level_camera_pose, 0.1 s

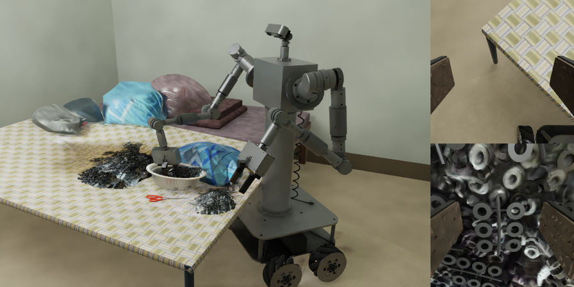R -239 869 1883, 18 98 8, -91 14 39, 63. L 86 632 1282, -53 82 -19, -35 -1 93, 78. Camera 902, 0 34 94, 100 0 0
R440717721518598508409514539063 L522658570447582481465499593078

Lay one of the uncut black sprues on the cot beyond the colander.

R440718721518598509409514539056 L521658570
